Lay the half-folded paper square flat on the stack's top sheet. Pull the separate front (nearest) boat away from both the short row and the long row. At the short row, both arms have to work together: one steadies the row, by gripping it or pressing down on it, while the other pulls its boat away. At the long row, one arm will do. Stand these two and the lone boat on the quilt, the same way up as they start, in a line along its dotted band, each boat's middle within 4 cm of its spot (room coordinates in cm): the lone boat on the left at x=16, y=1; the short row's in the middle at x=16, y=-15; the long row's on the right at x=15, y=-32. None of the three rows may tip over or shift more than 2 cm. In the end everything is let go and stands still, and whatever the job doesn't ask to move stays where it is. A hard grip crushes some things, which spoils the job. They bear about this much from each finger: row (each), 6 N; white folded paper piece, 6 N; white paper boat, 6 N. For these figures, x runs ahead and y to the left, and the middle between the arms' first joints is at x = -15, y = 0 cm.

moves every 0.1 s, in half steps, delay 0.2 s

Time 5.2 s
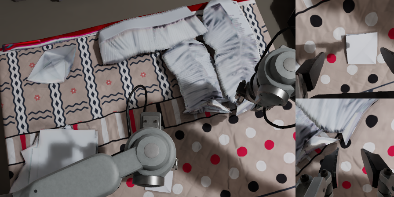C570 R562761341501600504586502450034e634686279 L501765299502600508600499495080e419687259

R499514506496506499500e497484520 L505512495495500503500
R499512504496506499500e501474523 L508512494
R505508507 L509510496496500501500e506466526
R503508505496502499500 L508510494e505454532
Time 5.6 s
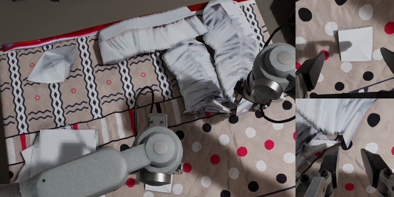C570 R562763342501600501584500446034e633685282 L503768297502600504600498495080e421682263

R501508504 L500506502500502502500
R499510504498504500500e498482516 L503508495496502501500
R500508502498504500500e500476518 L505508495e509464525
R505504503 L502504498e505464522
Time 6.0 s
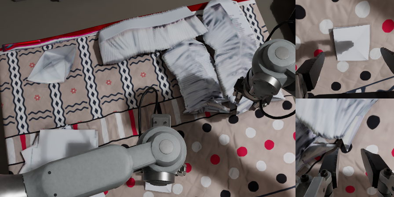C570 R561765342501600499583499445034e633683284 L505769296502600502600498494080e422678267

L493500505
hold
hold
hold
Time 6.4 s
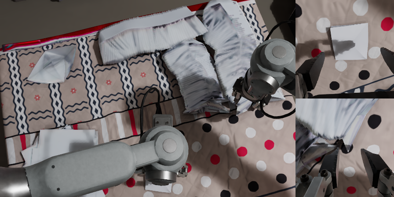C570 R562765342501600499583498444034e633682285 L505770295502600501600499494080e423676269

R502530500 L500530498
R502560500500496500500 L503560497
R504548493 L500548490
R504532493 L499532494e508496508
R500530500 L502530500e508492510
R499530496e496496507 L494528501
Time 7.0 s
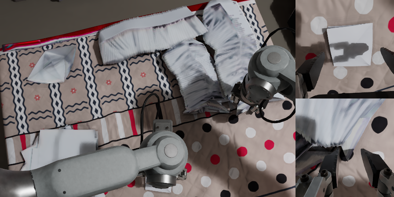C570 R562774343501600499584499446034e632683285 L506778295502600501600498494080e424678269

R501520496e498490510 L496518501
R502506500498500500495 L500510498500500500495
R502502500500502500495 L502504498500500500495
R502500500500500500495 L500502498500500500495
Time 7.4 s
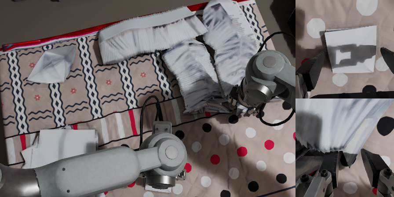C570 R562778342501600498584498446033e631683286 L505782295501600502600499494079e425677270

R500500498500500500495 L500502498500500500495
R500500498500500500495 L500502498500500500495
R500500498500500500495 L500502498500500500495
R500500498500500500495 L500502498500500500495
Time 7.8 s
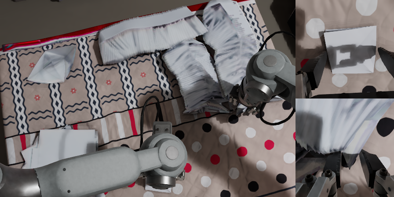C570 R562778343501600498584498445026e631683286 L505782295501600502600499494072e425678270

R500500500500500500495 L500500498500500500495
R500500500500500500495 L500500500500500500495
R500500500500500500495 L500500500500500500495
R500500500500500500495 L500500500500500500495
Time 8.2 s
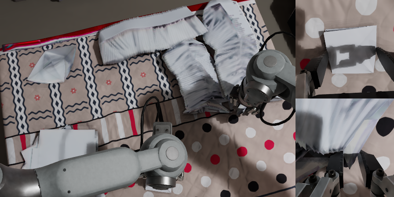C570 R562778342501600498584498445022e632683286 L505782295501600502600499494068e425678270

R500500500500500500509 L500500500500500500509
R507500489 L500498500
R511498478
R513496470 L500496500
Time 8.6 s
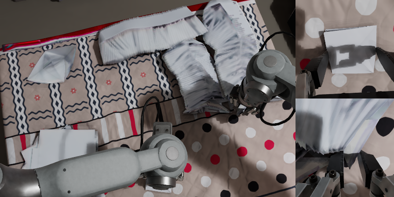C570 R563778341501600498584498445022e633682285 L505782295501600502600499494068e425677270

R511496470 L500494500e501486506
R507492469 L500490500e498482508
R504490466 L499484504
R498488465 L500476502
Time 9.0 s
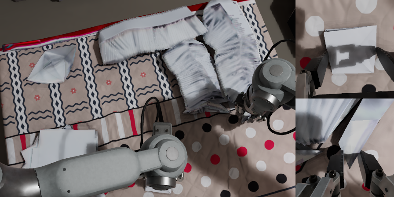C570 R565777335501600498584498445022e636679282 L505781295501600501600499494068e425676270

R497488469 L495472503
R496488474 L494472507
R496490481 L492478506
R496492483 L490482506
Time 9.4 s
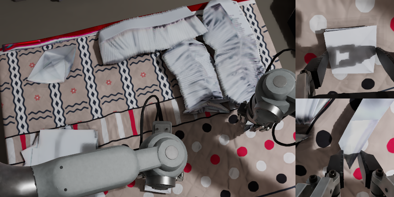C570 R565775329501600498584498445022e639677280 L504777295501600501600499494068e424674271

R495492487 L491484504
R496494489 L493486505
R496494489 L493486505
R496494489e503486505 L491486504e493480503
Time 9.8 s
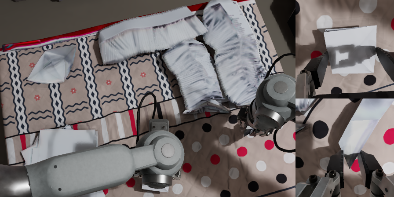C570 R565774326501600498584498445022e640675279 L503775295501600501600499494068e422672270

R496494489e503486505 L490486506e493478505
R499496494 L493492505
R499498496 L498496502
hold
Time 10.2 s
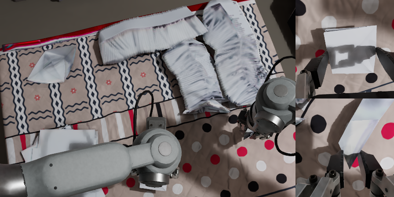C570 R564773324501600498584498445022e641674280 L501773295501600502600499494068e421669270

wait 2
R489502475500508500500 L470498503
R481502448500518500500 L439498507
R476504433498518500500 L424500509
R483514449498514500500 L428498508
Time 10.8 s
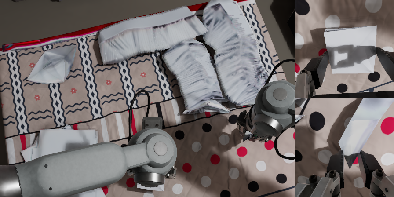C570 R562773318501600499578498438022e641675279 L494773296502600502600499494068e416667267

R484522462500510500500 L429498506
R489526469500508500500 L428498508
R491518477 L431498507
R497510493 L428498508e467464472
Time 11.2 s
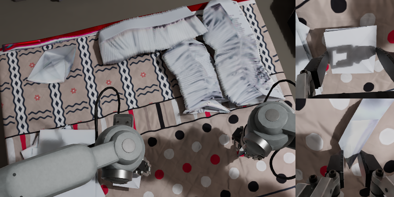C570 R560776311501600498573498432022e641676278 L481773297502600502600499494068e408663260

R498506500 L428498508e471458475
R500504500500500500520 L424498509
R500502500500500500520 L422500509
R500502500500500500514 L426500508
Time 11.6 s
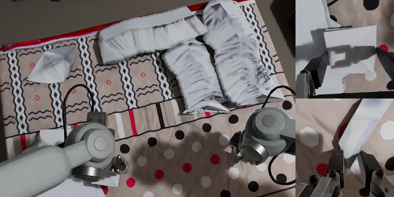C570 R559778310501600498573498432032e640677278 L465772298502600502600498494068e400656253

R500484500 L426500508e480460479
R500464500 L426500510e485452484
R497452505 L422498511
R495442513502492500495 L437516508
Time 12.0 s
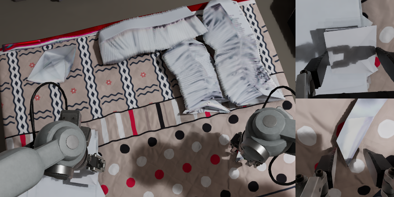C570 R560775310501600497573497432041e641676278 L453773299502600502600498494068e396653248

R494430515504482501495 L452534505
R494450515503488503495 L472528498e509478516
R494480517503480503495 L487516495e514464528
R497498524504468501495 L493504503
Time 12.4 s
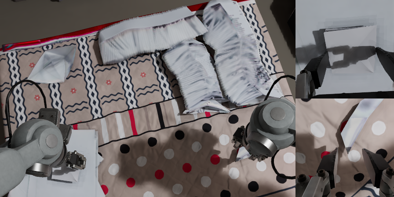C570 R559764311501600499578498438037e642672278 L444777300502600502600498495068e395650246

R500500529506464501495 L496502501500500502514
R500500527506464501495 L500502502500500500514e514472522
R500500527504464499495 L499474504500500500510e512450519
R498500526504464499500 L491446502
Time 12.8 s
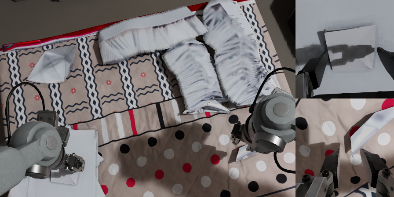C570 R558764316499600502592501461030e642671279 L444778300502600502600498495078e397644249

R496500526506468501500 L514444522506504499495
R499500522504472501500 L534454539509508496495e518456519
R502500517502478500500 L537466537509508496495e524456528
R502498519504480501500 L535480543511510498495
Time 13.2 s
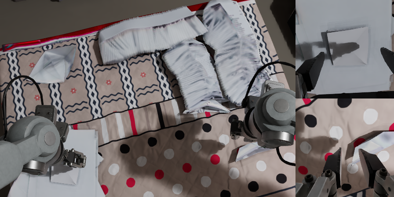C570 R558764320498600504599502485028e642670279 L447769303504600504600497492078e399637251

R502500519504478499500 L544494543511510496495
R500500518504476499500 L554496551513512495495
R499500512502486500500e500486508 L534498532507508497495e528482531
R500500510502488500500e500486508 L534498532507506497495e531480534
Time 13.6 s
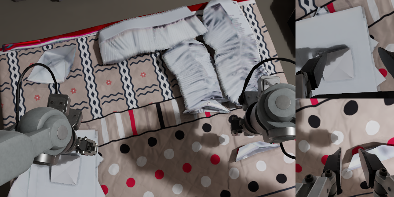C570 R558764324497600507600503503028e643668280 L456766313507599512599495484071e404632258

R502500517502480500500 L536496547513510499495
R500500518502476500500 L550496552513512495495
R503500515502486498500 L534498530507506495495
R501500513502486500500 L534498532507506497495e525494524
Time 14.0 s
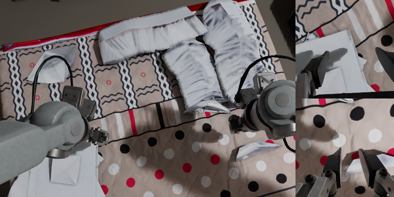C570 R557764326495600507599504516028e643667280 L463766321510598519597494478066e408631263

R499500514504480501500 L545498545511510496495e532496530
R502498519504478501500 L551496555513512495495
R502498511502486500500e500484510 L527498533509506498495
R503500515502486498500 L532500532507506497495
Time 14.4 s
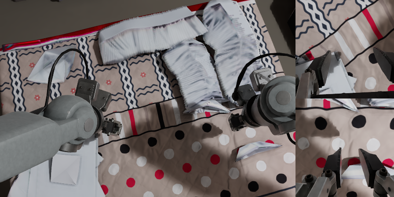C570 R557764328493599508595504529028e642665282 L471766330514596525596493471060e413632267

R500500516502478498500 L545498545511510496495
R507498522504476499500 L557496554513512495495
R511498517505486497500 L536498531507506495495
R509498516503488497500 L534498532507506495495
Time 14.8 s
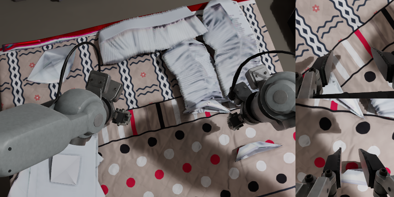C570 R556764331491599509590504543028e641655287 L480766338519593531593493465053e417634271

R498498516502480500500 L545498547512510494495
R503498523504476499500 L557496554513512495495
R509498516504486499500 L534498532509506498495
R505498513502486498500 L534498532507506495495e505530505
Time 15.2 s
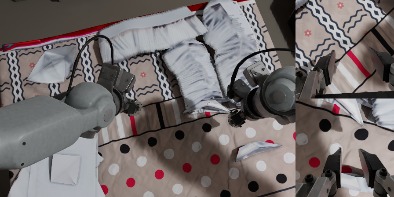C570 R556764333490599509584503554028e638646292 L487765346523591535591493459048e420637274

R501500515502478498500e478458524 L545498545512510494495e508540508
R501498523504476499500 L556496552512510492495
R505498515502486498500 L536498531507506495495
R503500513502486498500 L533496534509506498495
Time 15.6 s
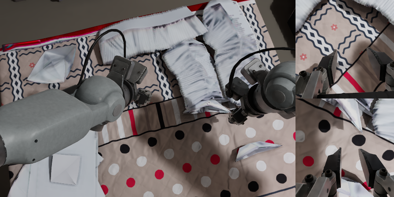C570 R556764336488599510575502566028e635640295 L495765354529587540588493452042e423642276

R500500516504478501500e480470516 L543498545511508496495e515542507
R502500519504476501500e477466519 L558496550512510494495e519552508
R507498516502488498500 L536500531505506495495
R503498515502488498500 L536498533507506495495
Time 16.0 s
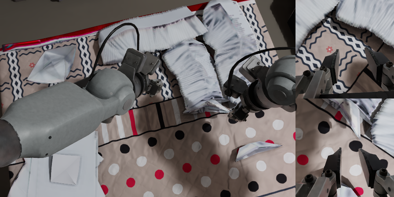C570 R556764338486599509565502576028e632636298 L503765363533583544585495447036e427647279

R498500516502480498500 L541498544511508496495
R500500518502480498500e468464521 L547498544512510494495e523544507
R501500515502486500500e466458521 L533498534509506496495e510544500
R507504514504488499500 L525506526505502495495
